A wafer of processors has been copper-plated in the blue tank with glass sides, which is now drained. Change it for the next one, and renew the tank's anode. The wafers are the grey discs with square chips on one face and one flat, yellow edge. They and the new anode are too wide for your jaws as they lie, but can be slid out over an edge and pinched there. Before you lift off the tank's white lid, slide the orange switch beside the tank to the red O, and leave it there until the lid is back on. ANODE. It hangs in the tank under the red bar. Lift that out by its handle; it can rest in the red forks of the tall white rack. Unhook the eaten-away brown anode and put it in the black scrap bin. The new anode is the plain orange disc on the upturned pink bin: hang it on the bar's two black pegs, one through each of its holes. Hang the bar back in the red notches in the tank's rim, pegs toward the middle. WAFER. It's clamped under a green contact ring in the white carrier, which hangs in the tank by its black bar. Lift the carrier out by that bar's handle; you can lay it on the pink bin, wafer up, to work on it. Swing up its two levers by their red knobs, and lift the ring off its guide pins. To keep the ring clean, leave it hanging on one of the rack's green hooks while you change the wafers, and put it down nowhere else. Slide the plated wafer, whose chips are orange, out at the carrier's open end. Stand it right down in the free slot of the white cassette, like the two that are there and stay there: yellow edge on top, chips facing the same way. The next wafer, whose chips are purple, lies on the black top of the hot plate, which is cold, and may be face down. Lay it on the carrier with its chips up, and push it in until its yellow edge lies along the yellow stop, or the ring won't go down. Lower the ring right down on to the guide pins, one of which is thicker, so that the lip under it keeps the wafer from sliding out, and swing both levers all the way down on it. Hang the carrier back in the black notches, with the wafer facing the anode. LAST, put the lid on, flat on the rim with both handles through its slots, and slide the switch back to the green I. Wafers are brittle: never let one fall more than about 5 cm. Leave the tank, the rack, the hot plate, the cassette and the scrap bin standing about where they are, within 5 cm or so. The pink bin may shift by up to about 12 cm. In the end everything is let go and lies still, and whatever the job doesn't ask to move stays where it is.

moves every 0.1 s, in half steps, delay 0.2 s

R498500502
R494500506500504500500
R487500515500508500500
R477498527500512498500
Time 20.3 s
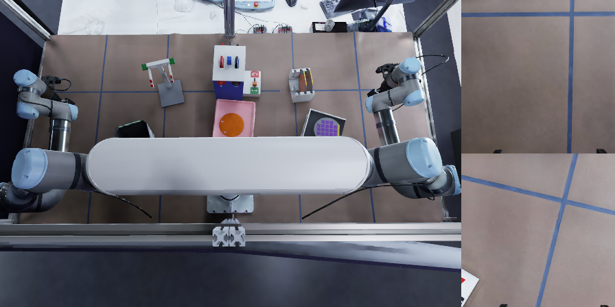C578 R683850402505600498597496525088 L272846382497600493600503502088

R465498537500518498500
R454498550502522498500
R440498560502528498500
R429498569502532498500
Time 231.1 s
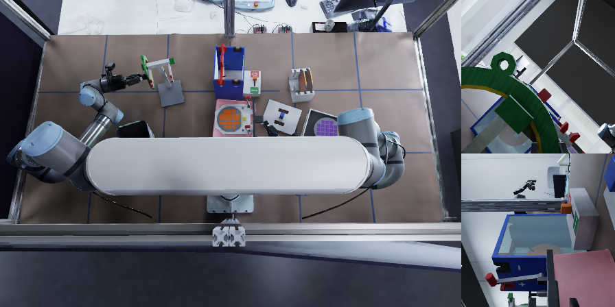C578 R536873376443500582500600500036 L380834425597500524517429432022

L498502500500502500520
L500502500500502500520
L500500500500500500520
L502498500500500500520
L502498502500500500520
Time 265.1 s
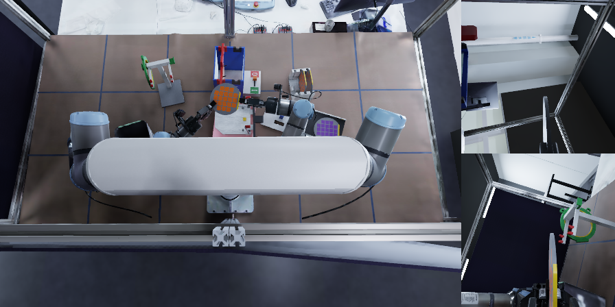C578 R498806380402510520515595528036 L471811380571471564486405472005

R488506502
R494504500
R498504500
hold
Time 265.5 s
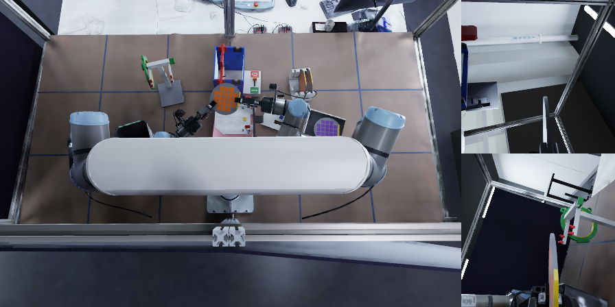C578 R494807380402510520515595528036 L471811380571471564486405472005

hold
R500502500500498500464
R500502500500498500464
R500500500500498500464
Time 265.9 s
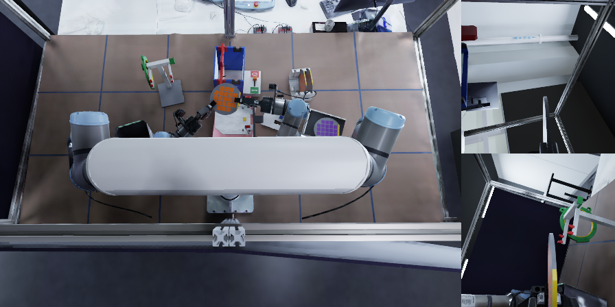C578 R494808380402510520515595527036 L471811380571471564486405472005

hold
R502498502500500500478
R502498502500500500494
hold
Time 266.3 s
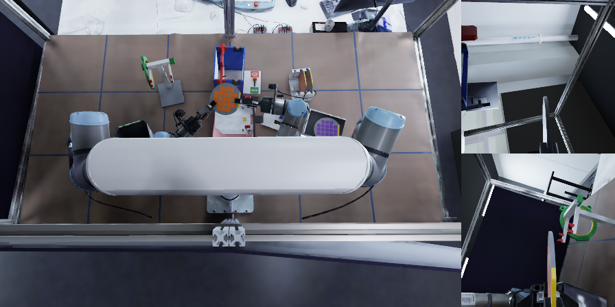C578 R494808380402510519515595528006 L471811380571471564486405472005

hold
L500502500500500500537
L500502500500500500537
L500502500500500500537
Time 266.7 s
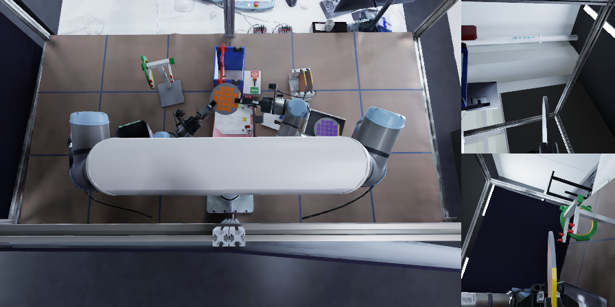C578 R494808380402510519515595527005 L471811380571471564486405472005

L498502500500500500537
L498502500500500500529
L498502500500500500515
hold
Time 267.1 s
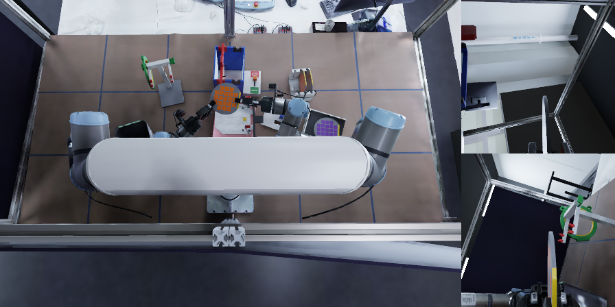C578 R494808380402510519515595528005 L471811380571471564486405472034

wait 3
L488506488
L465514467
L452518456
L458514460
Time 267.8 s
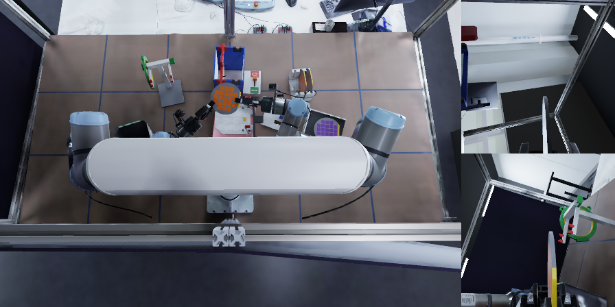C578 R494808381402510519515595527005 L470811380571471564486405472042

L471510471
L483504483
L494500490
L498498494
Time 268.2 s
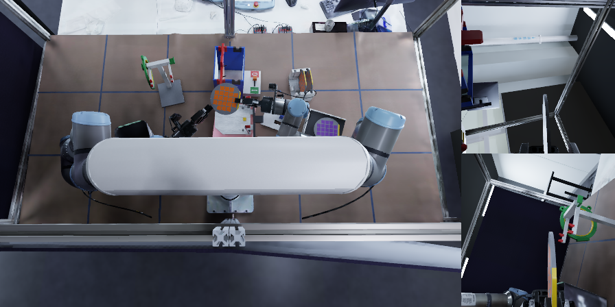C578 R494808380402510519515595527005 L465813375571471564486405472042

L500498496
hold
hold
hold
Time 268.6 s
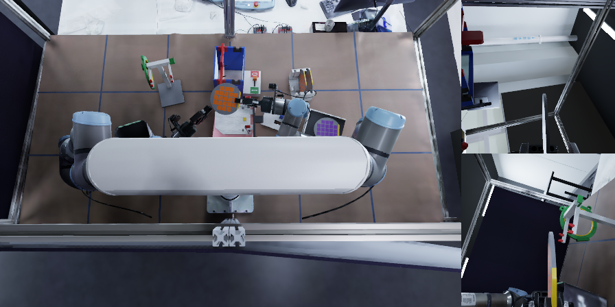C578 R494808380402510519515595527005 L464813374571471564486405472042

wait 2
R503504514506502496496
R512516554517504483496
R528530611535506463496
R553536674550508442496
R583526727561508424496
R575516689550506436496
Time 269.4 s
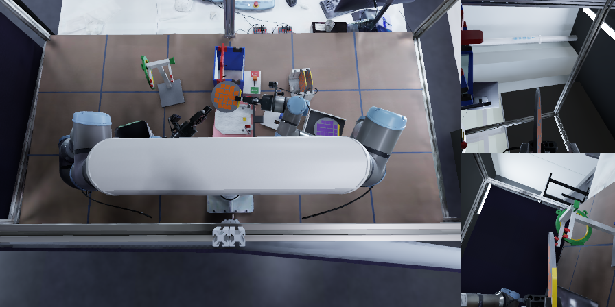C578 R495809386403515521521592533005 L464813374571471564486405472042

R600492706549506430496
R620464706543504428496
R636440703541504426496
R637424683533504431496
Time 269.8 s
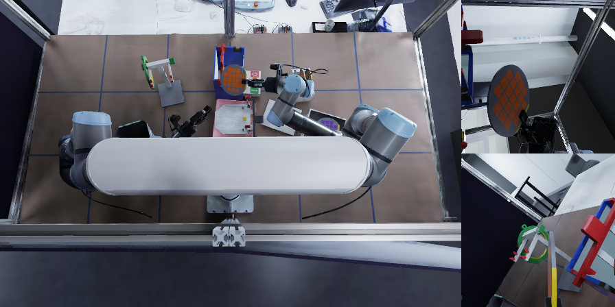C578 R504812410411536529546572551005 L464813374571471564486405472042

R615426640524502445496
R582444591515502463496
R550462552507500480496
R527478527504500490496
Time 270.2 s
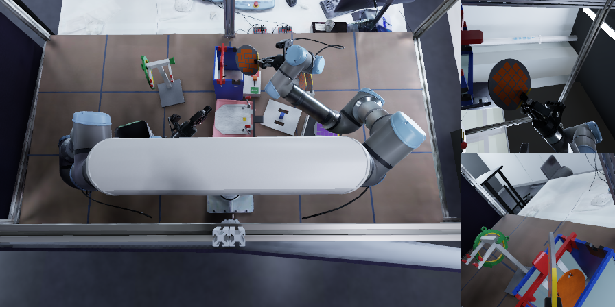C578 R519805432425554537564548560005 L464813374571471564486405472042

R513488514
R506494508
R504496504
R502498502
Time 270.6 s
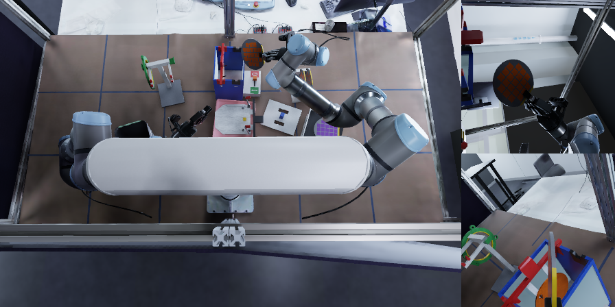C578 R524802436428558538567543561005 L464813374571471564486405472042

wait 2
R508512506498502496496
R533544523493508486496
R570590541483518471496
R616640558472526453496
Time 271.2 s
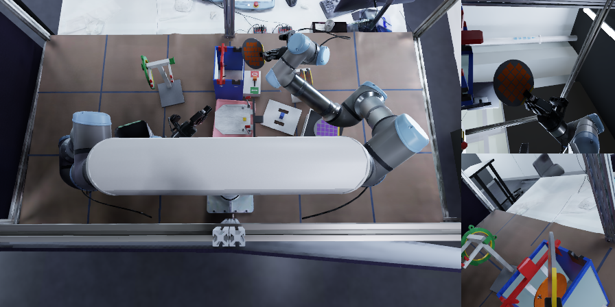C578 R525802437429559539568542561005 L464813374571471564486405472042

R664678560460534438496
R640648545466528447496
R669658529458532440496
R690654509449534436496
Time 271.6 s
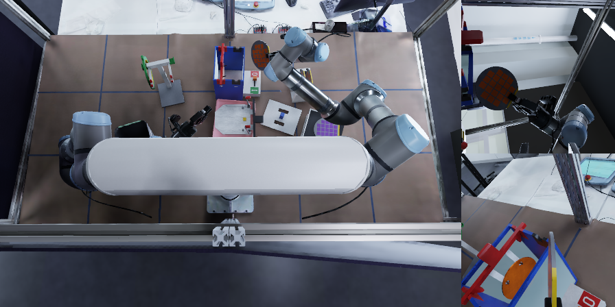C578 R536816443444573538579535550005 L464813374571471564486405472042

R712654486439538430496
R671616479450530446496
R669600461446530448496
R652578450446528454496
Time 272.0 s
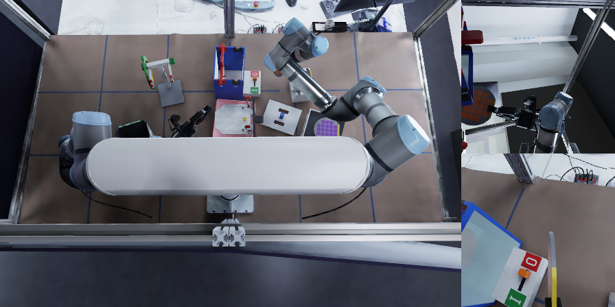C578 R558835446470591528593520532005 L464813374571471564486405472042

R636562445448528458496
R608544452459522468496
R573526463471516477496
R541514476483510487496
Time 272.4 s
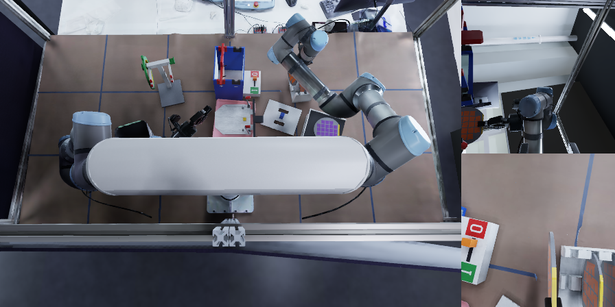C578 R577846441492599509598506518005 L464813374571471564486405472042

R522506487492504492496
R510504494
R504502498
hold
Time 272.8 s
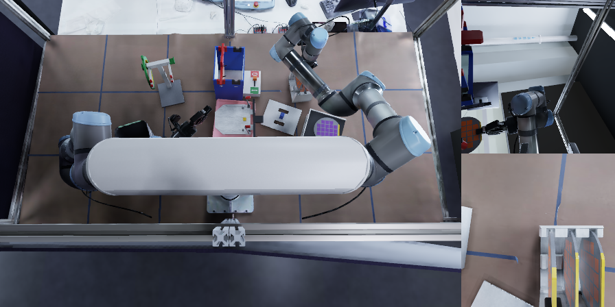C578 R584848437500600500599500512005 L464813374571471564486405472042

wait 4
R498508500
R498516500500502502496
R498524500
R498532500
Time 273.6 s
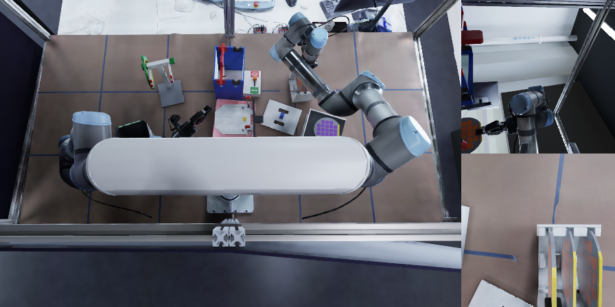C578 R585848437501600500599499512005 L464813374571471564486405472042

R500532498
R502530498
R502528498
R502528498
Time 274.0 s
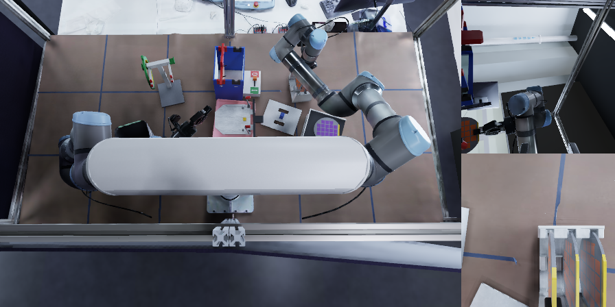C578 R584851438500600500599500512005 L464813374571471564486405472042

R502530498
R502530496
R502534496
R502536496
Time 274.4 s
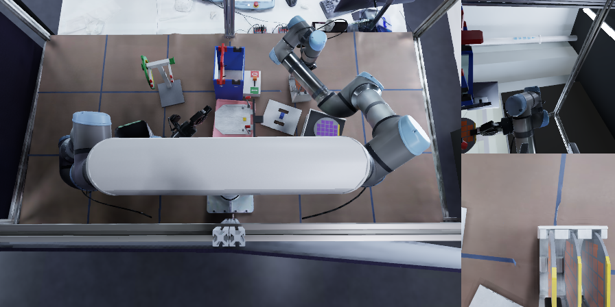C578 R584854438500600500599500512005 L464813374571471564486405472042

R502536496
R502536498
R502534498
R502532498
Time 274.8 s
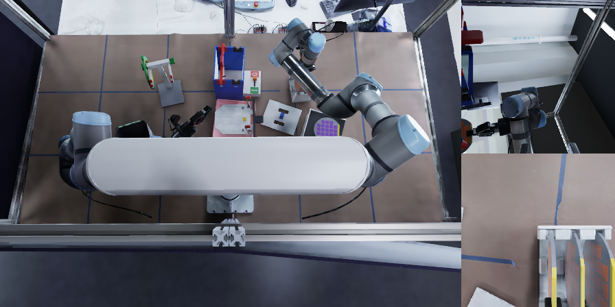C578 R584857438500600500599500512005 L464813374571471564486405472042

R502530498
R502524496
R502522496
R502520496
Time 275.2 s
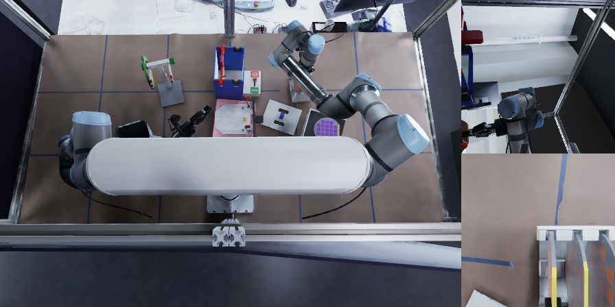C578 R584861438500600500599500512005 L464813374571471564486405472042

R502520496
R502520498
R502518498
R502518498
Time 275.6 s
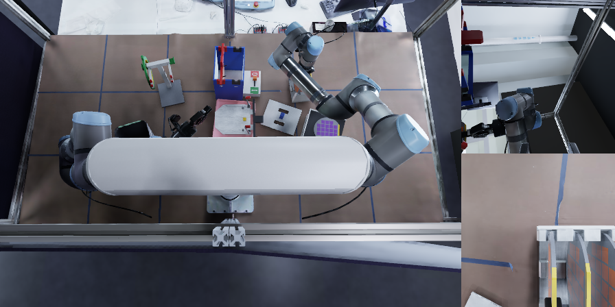C578 R584863438500600500599500512005 L464813374571471564486405472042

R502516498
R502514498
R502512496
R502512496
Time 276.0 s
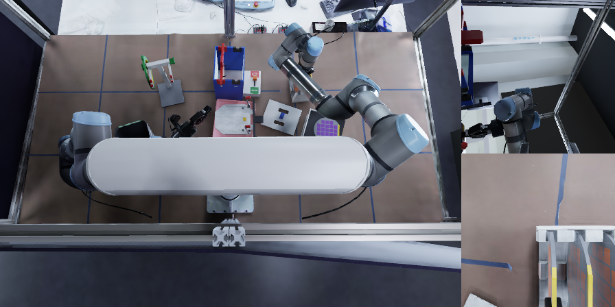C578 R584864438500600500599500512005 L464813374571471564486405472042

R502512496
R502512496
R502512498
R502512498
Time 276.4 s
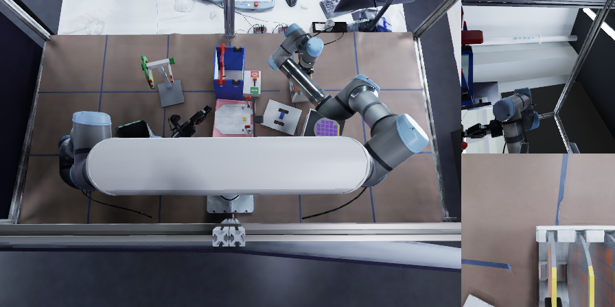C578 R584865438500600500599500512005 L464813374571471564486405472042

R502512498
R500512498
R500510496
R500510496
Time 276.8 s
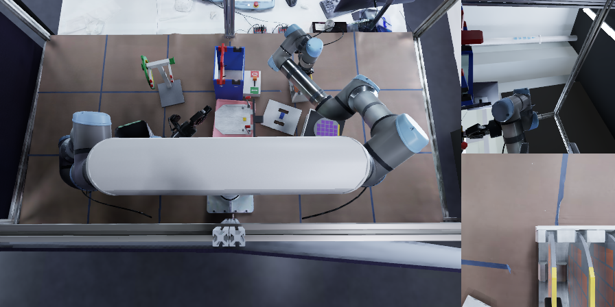C578 R584866438500600500599500512005 L464813374571471564486405472042

R500510498
R502510498
R502510498
R502508498
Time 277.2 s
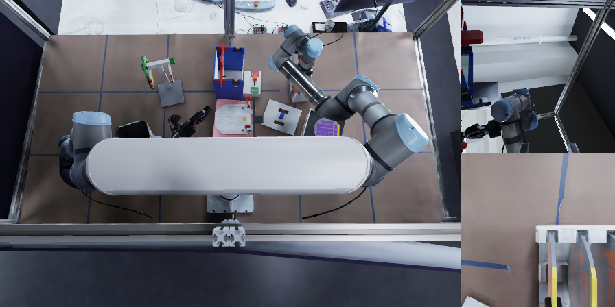C578 R584867438500600500599500512005 L464813374571471564486405472042

R500506496
R500504496
R500504496
hold
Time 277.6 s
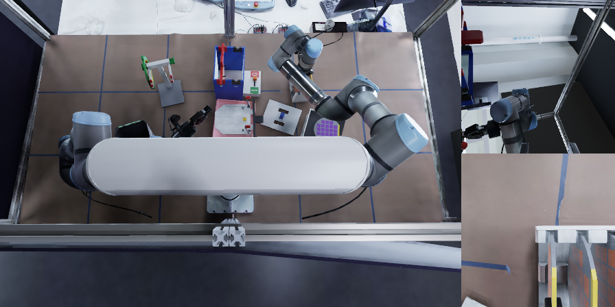C578 R584868438500600500599500512005 L464813374571471564486405472042

hold
hold
R500500500500500500526
R500500500500500500526
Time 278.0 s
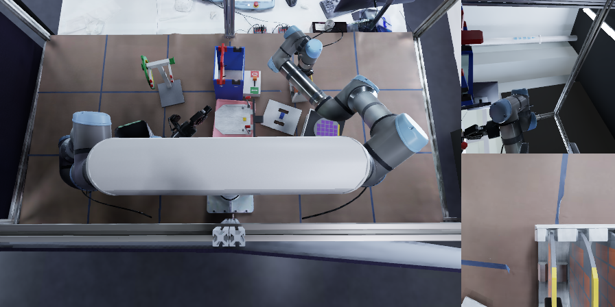C578 R584868437500600500599500511005 L464813374571471564486405472042

R500500502500500500526
R500500502500500500526
R500498502500500500515
hold
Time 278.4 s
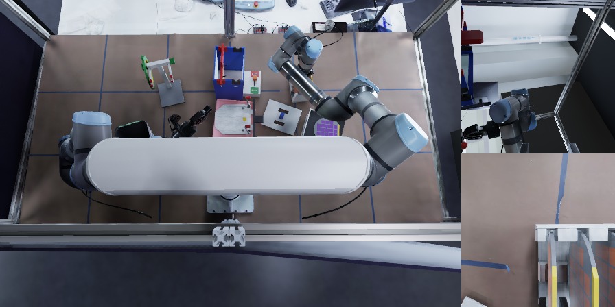C578 R584868437500600500599500511023 L464813374571471564486405472042

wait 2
R498474502
R500432502
R500410500
R500418500
R500442500
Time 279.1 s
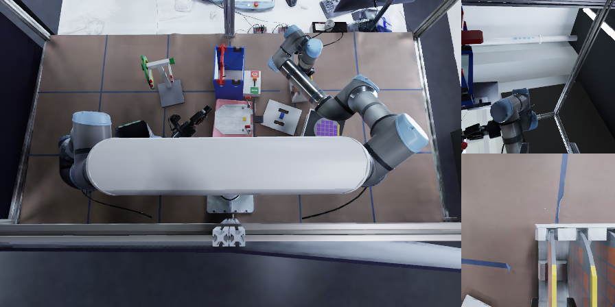C578 R584866437500600499599500511030 L464813374571471564486405472042

R500466500
R500482500
R500490502
R500494502
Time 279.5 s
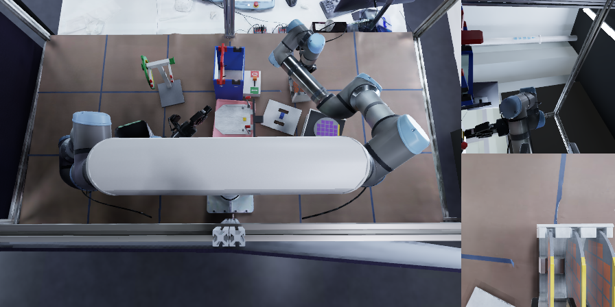C578 R584858437500600499599500511030 L464813374571471564486405472042

R502496502
hold
hold
hold
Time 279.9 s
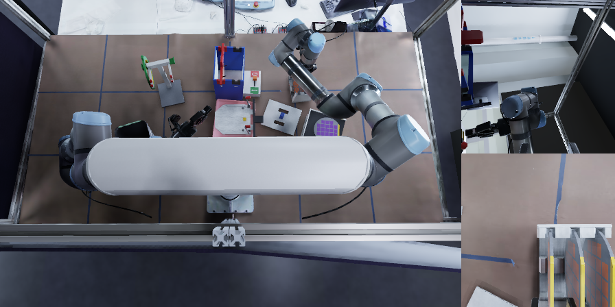C578 R584857437500600500599500511030 L464813374571471564486405472042

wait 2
R500502498500498500500
R500504496502490500500
R502504494506476498500
R502506490508460498500
R499508486512444496500
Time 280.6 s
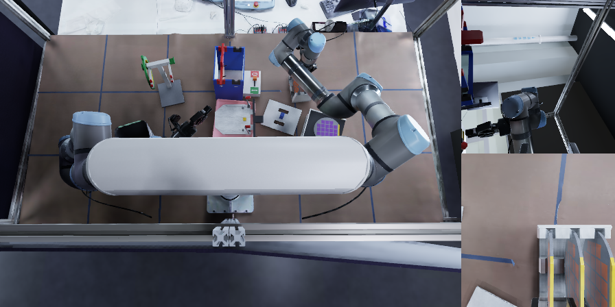C578 R584857437500600500599500513030 L464813374571471564486405472042

R499508482514428493500
R499506478518416491500
R499502474520406489500
R499498470522398487500
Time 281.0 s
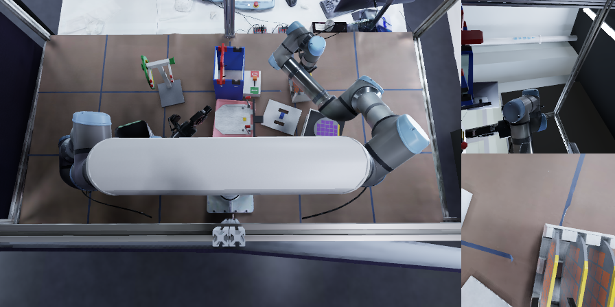C578 R585857436501600505594498533030 L464813374571471564486405472042

R499494466523392485500
R499490464525390483500
R497486462525388481500
R497482462525392479500
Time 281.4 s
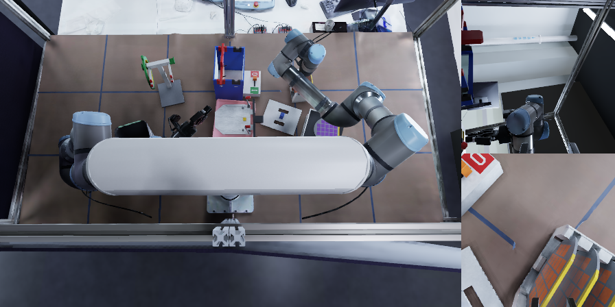C578 R585857434501599514573489567030 L464813374571471564486405472042

R497478462525396477500
R499476462523404477500
R499476464521414479500
R499478468519426481500
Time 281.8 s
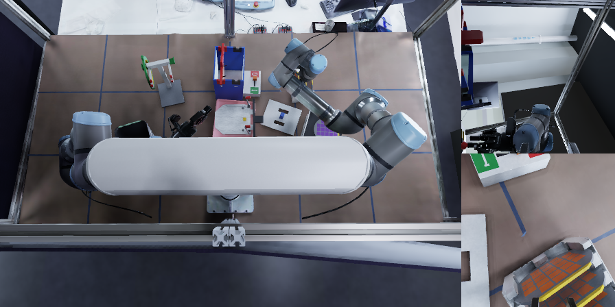C578 R585855429500597526535476591030 L464813374571471564486405472042

R499480472515442483500
R499486478512458488500
R497490486508472492500
R498496490504484496500
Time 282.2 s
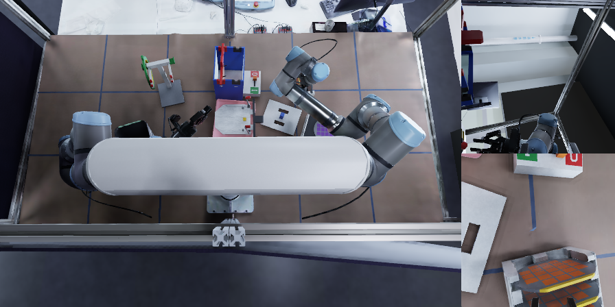C578 R585852426498594533503467594030 L464813374571471564486405472042

R498498494502492498500
R498500496
R498502496
hold
